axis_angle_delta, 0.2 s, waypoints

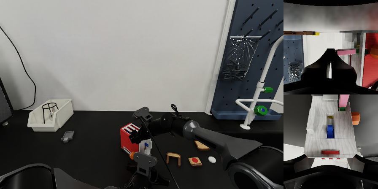R 503 1 121, 53 54 -65, -71 71 0, 74. L 411 -56 45, 89 -36 -27, 38 93 0, 0. Camera -1 -16 531, 92 0 -39, 0 -100 0

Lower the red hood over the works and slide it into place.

right position: -0.1 -0.3 0.0; rotation: -0.59 0.50 0.63 0.9; gripper: 3.2
left position: 0.1 0.2 0.0; rotation: 0.34 -0.81 0.48 0.5
